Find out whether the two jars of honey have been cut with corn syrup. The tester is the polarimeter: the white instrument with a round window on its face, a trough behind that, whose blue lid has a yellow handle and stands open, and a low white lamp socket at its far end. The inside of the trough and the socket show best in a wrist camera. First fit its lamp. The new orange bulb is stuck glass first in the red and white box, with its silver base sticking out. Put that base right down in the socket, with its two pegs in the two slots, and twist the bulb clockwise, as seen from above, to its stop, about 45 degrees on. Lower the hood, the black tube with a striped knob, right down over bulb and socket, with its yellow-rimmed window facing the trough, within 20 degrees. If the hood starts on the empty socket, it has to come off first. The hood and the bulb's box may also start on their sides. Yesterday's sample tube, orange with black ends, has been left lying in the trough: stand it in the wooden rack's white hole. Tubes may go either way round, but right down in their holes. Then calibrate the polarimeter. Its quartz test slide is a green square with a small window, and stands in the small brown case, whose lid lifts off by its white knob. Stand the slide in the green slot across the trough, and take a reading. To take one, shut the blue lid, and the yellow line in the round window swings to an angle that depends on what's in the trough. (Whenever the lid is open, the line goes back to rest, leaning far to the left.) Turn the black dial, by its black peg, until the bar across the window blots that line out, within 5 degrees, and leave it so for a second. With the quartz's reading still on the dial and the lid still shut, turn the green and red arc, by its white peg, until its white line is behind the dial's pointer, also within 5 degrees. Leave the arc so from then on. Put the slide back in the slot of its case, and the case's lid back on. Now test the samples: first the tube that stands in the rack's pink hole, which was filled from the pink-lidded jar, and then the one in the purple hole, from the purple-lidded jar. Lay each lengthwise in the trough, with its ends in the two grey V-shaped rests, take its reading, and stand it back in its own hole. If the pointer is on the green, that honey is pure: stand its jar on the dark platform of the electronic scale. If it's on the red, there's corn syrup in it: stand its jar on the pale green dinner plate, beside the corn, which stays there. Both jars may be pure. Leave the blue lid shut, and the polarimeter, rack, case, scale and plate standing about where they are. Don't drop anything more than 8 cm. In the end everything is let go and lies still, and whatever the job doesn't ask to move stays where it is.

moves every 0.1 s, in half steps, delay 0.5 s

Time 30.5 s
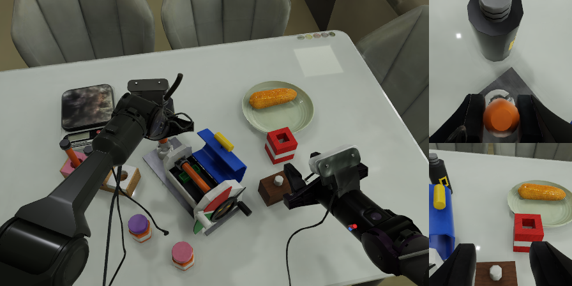C555 R541642340465543583592499539041 L469660373501586552600500498022

hold
hold
L500486500
L498474498
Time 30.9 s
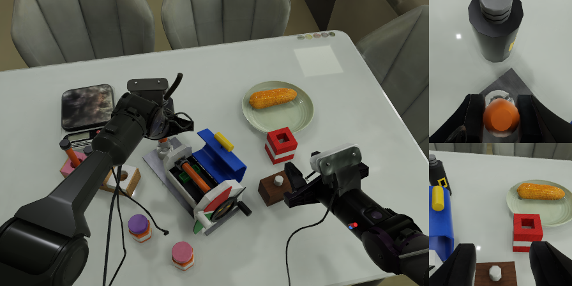C555 R541642340465543584592500538041 L469660373501585552600500498022

L500482498
L500496498
L500514498
L500528498
L500524498
L500516500
L500510500
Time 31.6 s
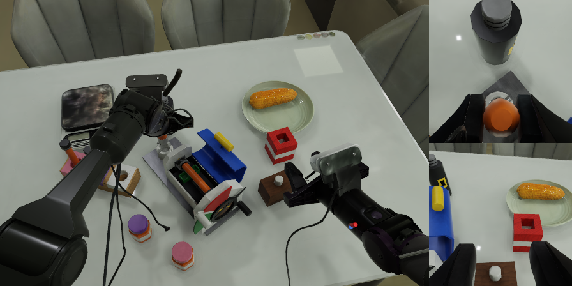C555 R541642340465543584592500538041 L469657373501585553600500498022

L500508500
L500508500
L500508500
L500506500
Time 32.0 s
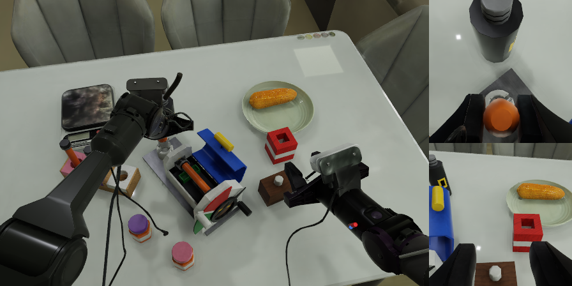C555 R541642340465543584592500538041 L469659373501585552600500498022

L500506500
L500506500
L500506500
L500506500
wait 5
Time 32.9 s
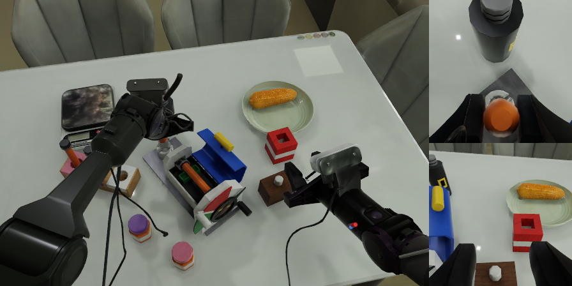C555 R541642340465543584592500538041 L469660373501585552600500498022

L498502498
L499504496498502498490
L498508498
L500508498
L500504500
L500506500
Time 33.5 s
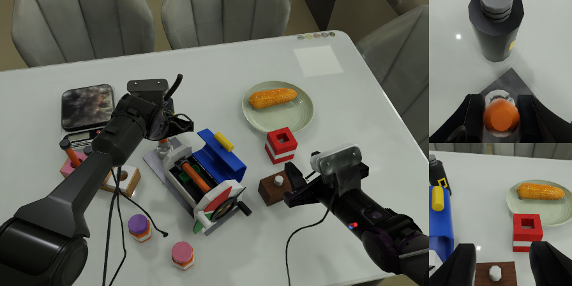C555 R541642340465543584592500538041 L469660373501585552600500498022

L498506500
L498510500
L498510500
L500510502
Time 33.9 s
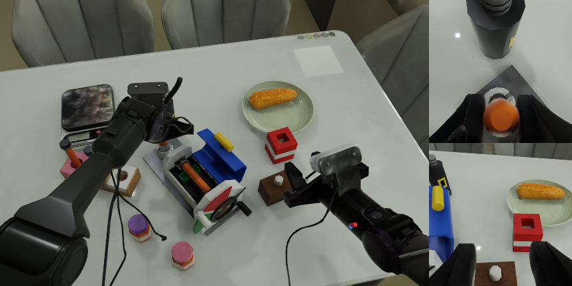C555 R541642340465543584592500538041 L469662372502586552600499498022

L498514500
L500518500
L500522500
L500522498
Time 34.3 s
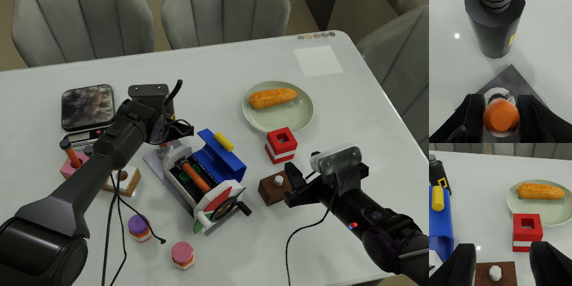C555 R541642340465543584592500538041 L469663373502585552600499497022

L500522498
L502520500
L502520500
L500516500
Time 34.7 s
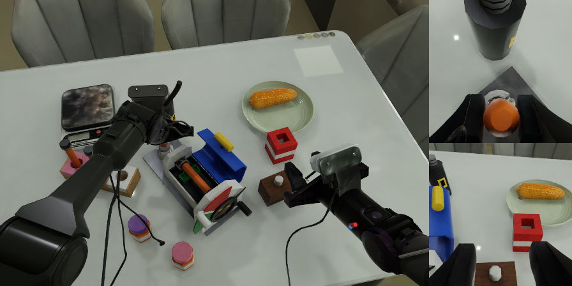C555 R541642340465543584592500538042 L469664373502585553600499497022

L500510500
L500500500
hold
hold
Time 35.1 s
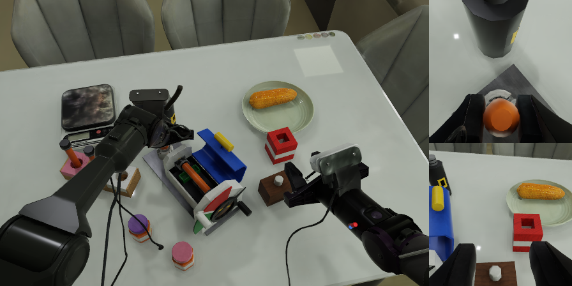C555 R541642340465543584592500538042 L469668373502585552600499497022

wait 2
L500504498
L500506498500506500490
L500510498500512500490
L502510498500520502490
L500510500500526500490
L502510498500534500490
L502510498500538500490
L502510498500542500490
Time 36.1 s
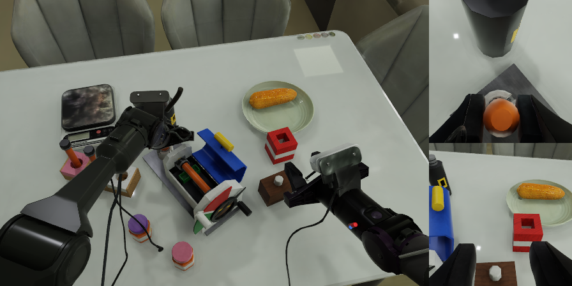C555 R541642340465543584592500538042 L469669373503585552600499496022

L502510498500542500490
L502510498500542500490
L502512498500542500490
L504510499500542500490
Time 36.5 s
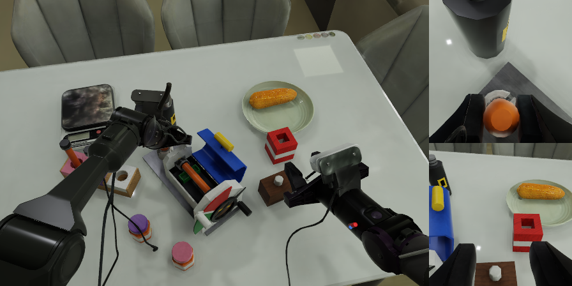C555 R541642340465543584592500538042 L470669373510585551598500480022

L504512499498542500490
L502512498498538500490
L502512498498534500490
L502510498498530498490
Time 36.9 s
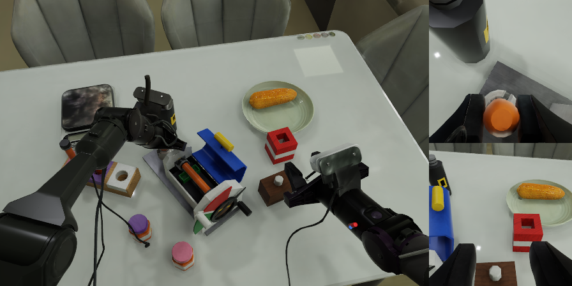C555 R541642340465543584592500538042 L470669373522585548590500457022

L502510498496526497490
L502512498497524495490
L502512498497524495490
L502512498497524495490
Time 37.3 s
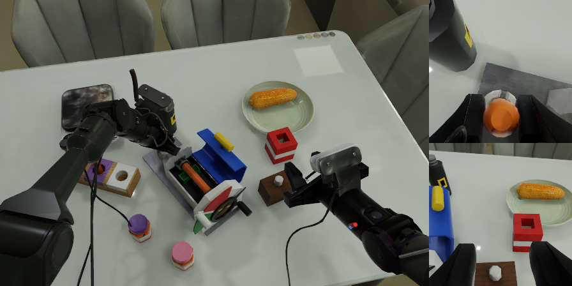C555 R541642340465543584592500538042 L470669373531585542578502438022

L502510498497524495490
L502510498499522496490
L500500500500500500490
L500500500500500500490
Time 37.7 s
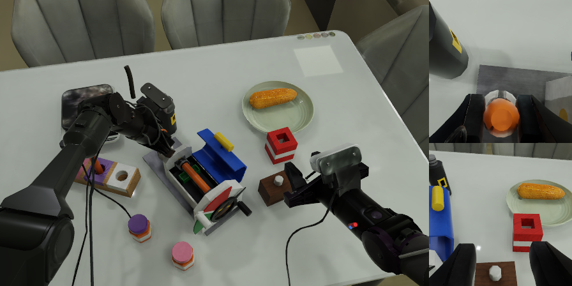C555 R541642340465543584592500538042 L471669373537586536567502426022

hold
hold
hold
L500502500499500496518
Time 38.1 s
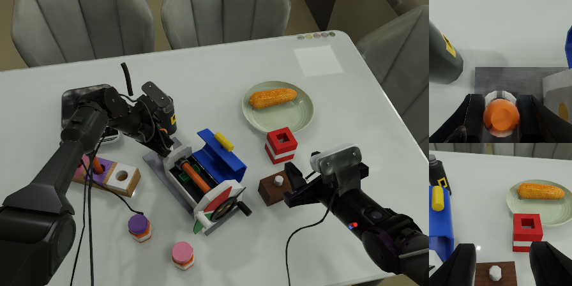C555 R541642340465543584592500538042 L471669373540586531561500421022

L500502500498500498518
L500502500498500498514
L505496497
L509490495
L509490497
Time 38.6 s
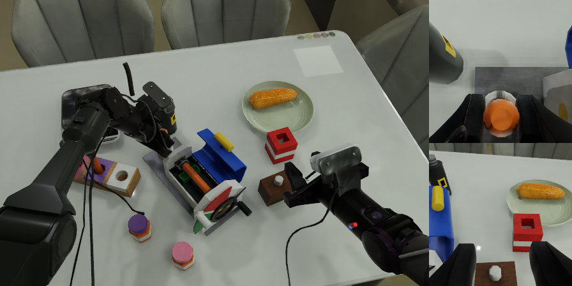C555 R541642340465543584592500538042 L471669373539586532561501421023

L509492497
L501482492
L494476485
L483454477
